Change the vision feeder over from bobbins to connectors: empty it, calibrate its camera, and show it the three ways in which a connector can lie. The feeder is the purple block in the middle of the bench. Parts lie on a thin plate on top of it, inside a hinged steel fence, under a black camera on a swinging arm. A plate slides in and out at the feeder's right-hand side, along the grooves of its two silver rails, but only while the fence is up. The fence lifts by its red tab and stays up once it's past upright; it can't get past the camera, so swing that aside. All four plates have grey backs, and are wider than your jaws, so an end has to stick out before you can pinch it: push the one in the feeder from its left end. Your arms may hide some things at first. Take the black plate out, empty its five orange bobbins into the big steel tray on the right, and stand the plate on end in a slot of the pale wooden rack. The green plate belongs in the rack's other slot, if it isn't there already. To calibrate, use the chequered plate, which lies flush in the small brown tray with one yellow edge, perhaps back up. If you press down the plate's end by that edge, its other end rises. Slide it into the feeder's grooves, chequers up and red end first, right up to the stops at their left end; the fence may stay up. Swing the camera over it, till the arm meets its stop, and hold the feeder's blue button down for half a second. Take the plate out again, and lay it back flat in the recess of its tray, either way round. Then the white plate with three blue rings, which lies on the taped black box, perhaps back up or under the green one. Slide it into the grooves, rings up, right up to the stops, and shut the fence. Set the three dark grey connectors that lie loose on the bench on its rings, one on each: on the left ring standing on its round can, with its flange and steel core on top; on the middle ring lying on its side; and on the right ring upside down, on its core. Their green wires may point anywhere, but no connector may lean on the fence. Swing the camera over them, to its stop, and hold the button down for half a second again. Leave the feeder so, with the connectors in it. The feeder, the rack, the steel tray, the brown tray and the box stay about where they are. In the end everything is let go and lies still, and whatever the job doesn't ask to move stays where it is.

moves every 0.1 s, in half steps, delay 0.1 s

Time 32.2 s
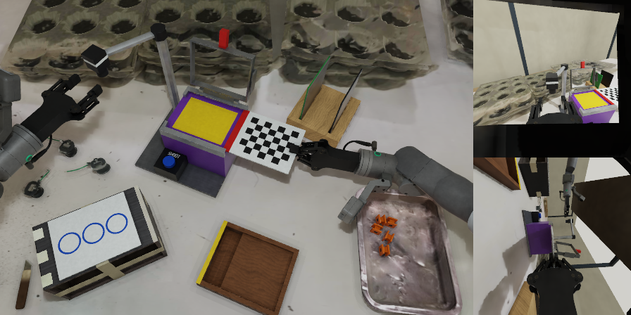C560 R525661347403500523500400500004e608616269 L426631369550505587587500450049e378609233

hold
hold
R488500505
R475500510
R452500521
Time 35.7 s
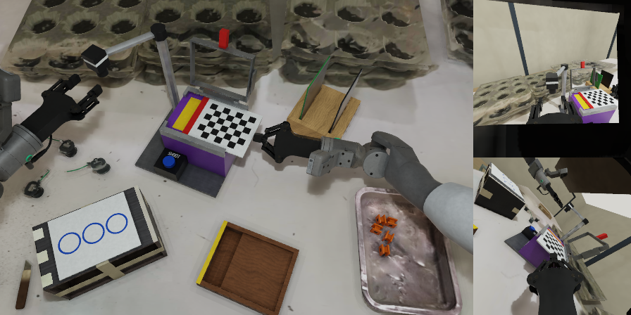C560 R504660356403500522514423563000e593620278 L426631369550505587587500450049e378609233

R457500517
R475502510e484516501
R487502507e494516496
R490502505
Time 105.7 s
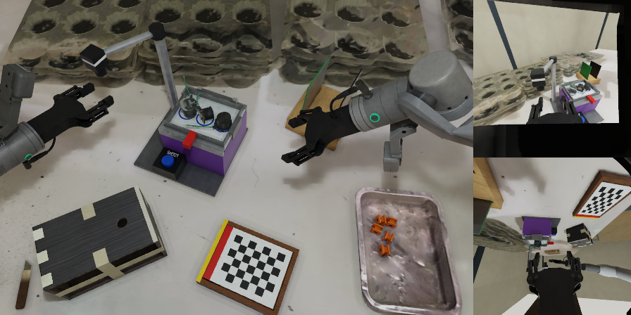C560 R522636336435574517476501403071e616593264 L430633366557515581582500443049e378606235

L475486514513486493500
L489492507506494496500
hold
hold
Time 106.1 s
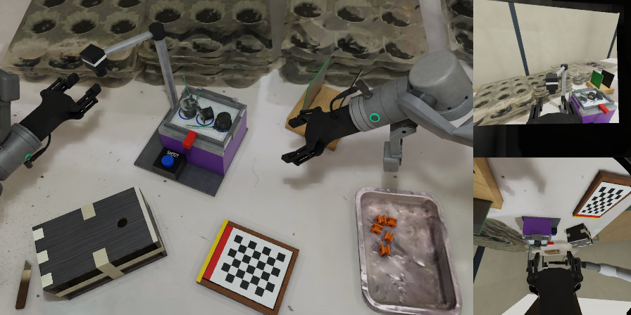C560 R522636336435574517476501403071e616593264 L425631369549505587587500451049e378607235

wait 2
L507500513
L514500525
L523500540500500500495
L526500550500500500495
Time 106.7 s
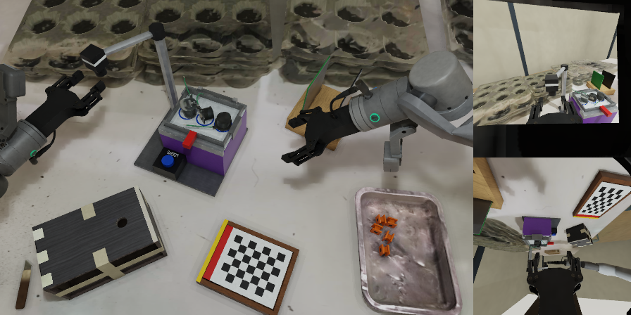C560 R522636336435574517476501403071e616593264 L428631373550505587587500450048e379609238

L523500542500500500494
L516498531
L516496503500496502491
L521496482500494502492
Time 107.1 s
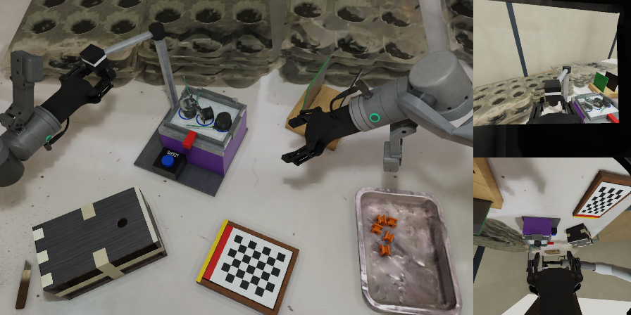C560 R522636336435574517476501403071e616593264 L431631379548505587588500452040e381611243

L550498450500490500490
L571504431500484500494
L606506428500486500500
L619506437498486500500e508530507
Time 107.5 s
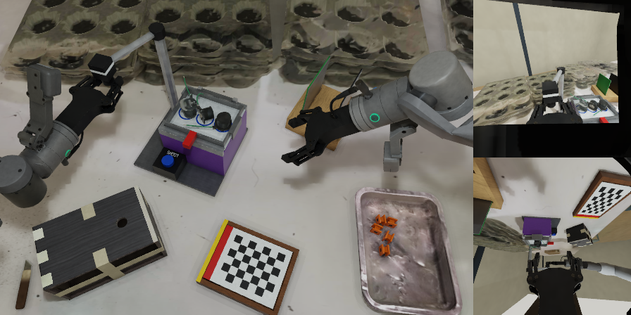C560 R522636336435574517476501403071e616593264 L441630370536505593593501464031e381612241

L629504457498486498500e525552538
L632500474500486496500
L629498497500486498500
L623500515500484498500
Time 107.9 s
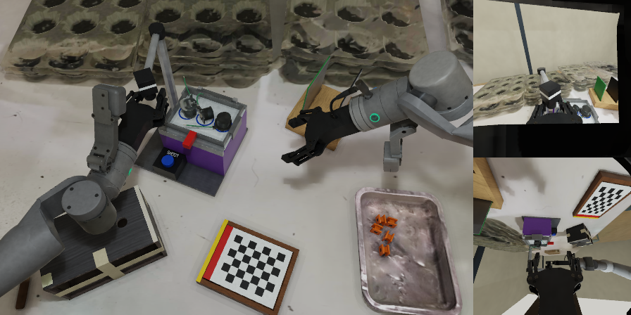C560 R522636336435574517476501403071e616593264 L464631365523505597597500477031e388620249

L598498525500488498500e584560580
L576500528500492500500e574548558
L544500523500492500500
L533500518
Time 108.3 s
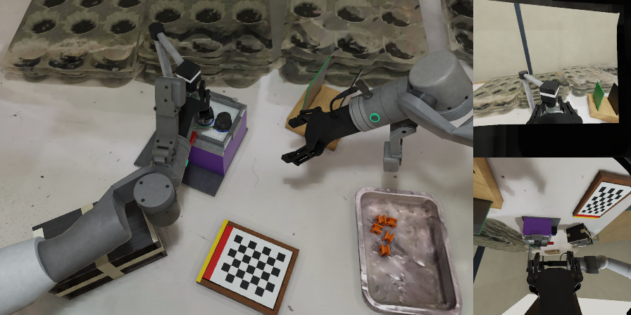C560 R522636336435574517476501403071e616593264 L479631370514505599599500486031e401629263

L523500514500498500500
L521500514500496500500
L516500507
L510500501
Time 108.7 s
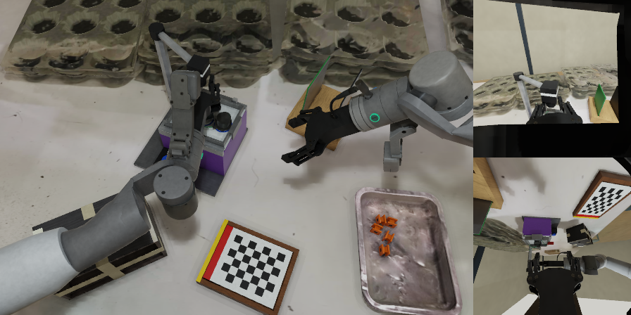C560 R522636336435574517476501403071e616593264 L482631373511505599599500489031e405631266

L505498482500502500508
L500498468500502500508
L480504438492506503509
L460512419481510509500
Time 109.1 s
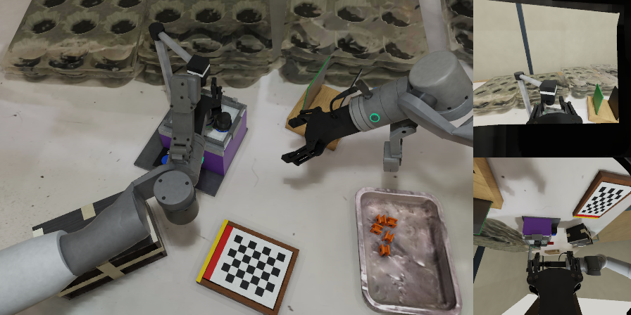C560 R522636336435574517476501403071e616593264 L481632367513508599599500487039e401629262

L427524428465516513500e414462421
L408536445451524518500e412442413
L397550454448526520467
L405558457450528522467
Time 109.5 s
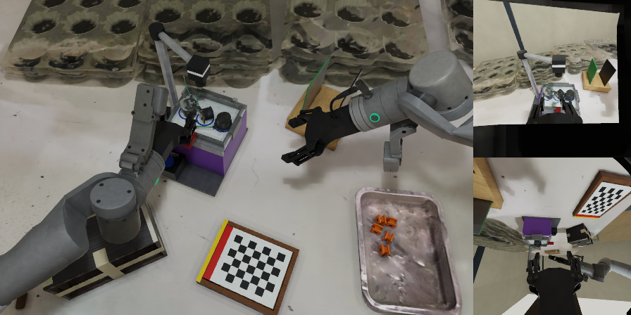C560 R522636336435574517476501403071e616593264 L468640355525537589596503472037e388622251

L428582469450530522468
L447596482450532522486
L484604503454530523500
L510596523458526521500e552516588
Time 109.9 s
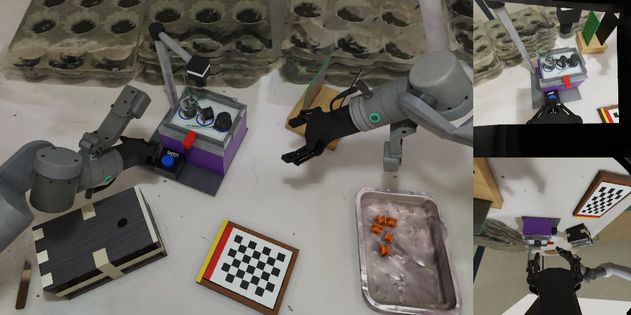C560 R522636336435574517476501403071e616593264 L456658348535571562585504448000e384614247

L526572524471520512500
L518550523481510507500
L505540512492504505500
L502538504
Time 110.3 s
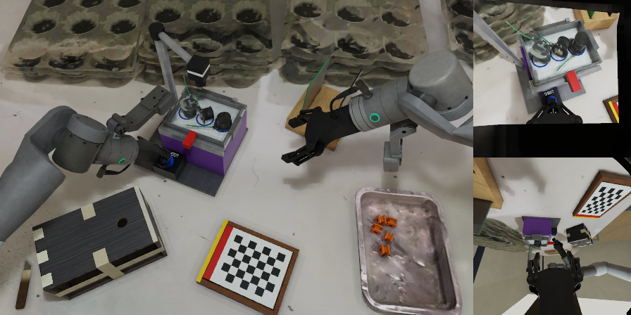C560 R522636336435574517476501403071e616593264 L460673353535583543578500438000e392616259

L498534500e500492502
L498534496e498490502
L494516500
L494510500
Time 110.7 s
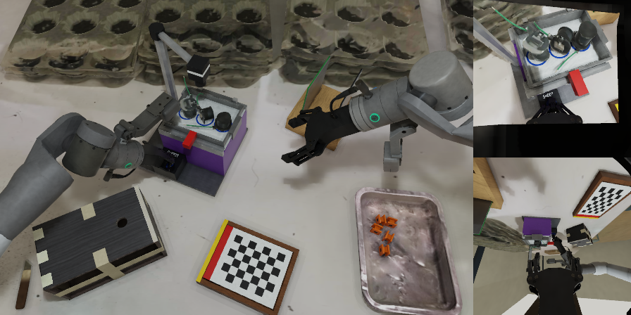C560 R522636336435574517476501403071e616593264 L461677353535583543578500437000e392616261

L494508498
L494508498
L494508498
L494508498
L494508498
L494508498
L494506498
L494506498
L494506498
L494506498
L494506498
L494506498
L496506498
L496506498
L494506498
L494488498498500502514
L494470498498500502505
L475440488509500493524
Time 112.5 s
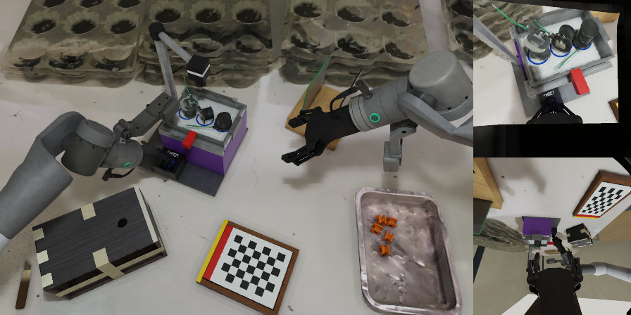C560 R522636336435574517476501403071e616593264 L460677352534584542578500437004e391615259

L456418477519500485520
L428422467525498482540
L427436460528500478538
L440460467519500485539
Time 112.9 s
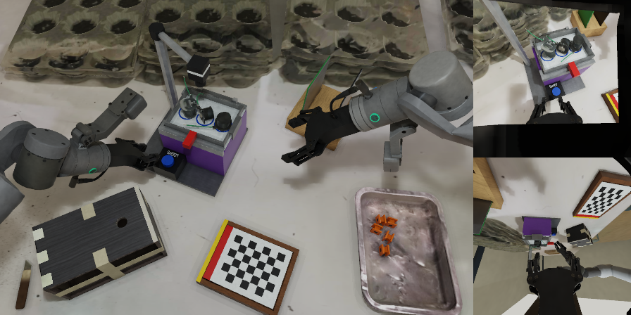C560 R522636336435574517476501403071e616593264 L447662347544572554578500438050e382609245

L464474477513500491522
L493482491506502494509
L498492498
L506492502
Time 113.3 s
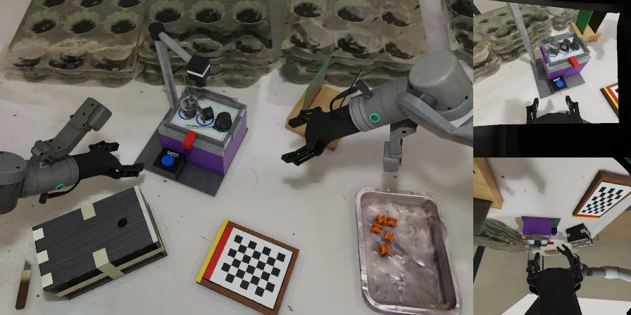C560 R522636336435574517476501403071e616593264 L442660343546568557578500438071e378606234

L504490502
L506490502
L506490502
L506490502
L504490502
L506490502
L504492500
L504494500
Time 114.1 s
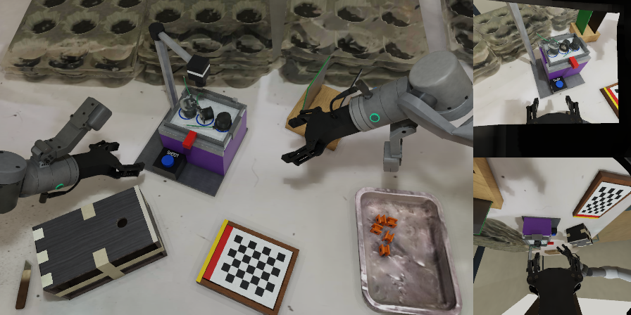C560 R522636336435574517476501403071e616593264 L443660344546568558578500438071e378606234

L504494502
L504494502
L504494502
L504494502
L504494502
L502494500
L502496500
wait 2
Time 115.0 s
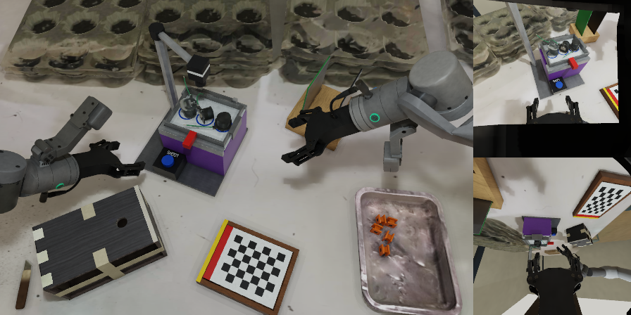C560 R522636336435574517476501403071e616593264 L443659344546567558578500438071e378606234

hold
hold
hold
hold
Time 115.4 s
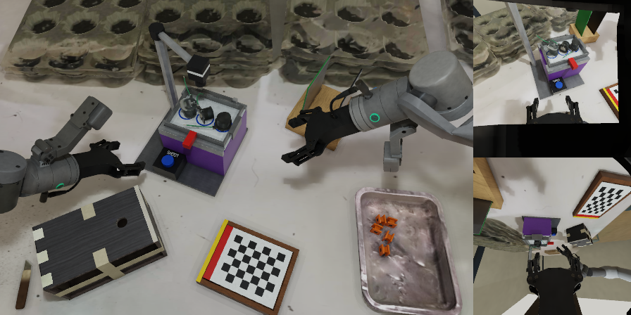C560 R522636336435574517476501403071e616593264 L443659344546567558578500437071e378606234

hold
hold
hold
hold
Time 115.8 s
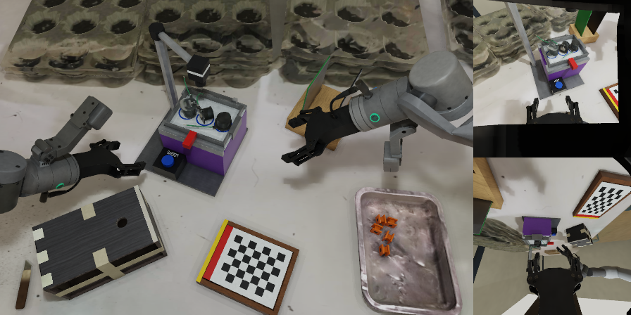C560 R522636336435574517476501403071e616593264 L443659344546567558578500437071e378606234

hold
hold
hold
hold
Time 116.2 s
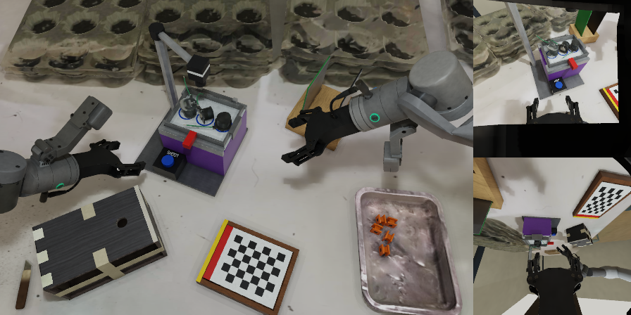C560 R522636336435574517476501403071e616593264 L443659344546567558578500437071e378606234

done
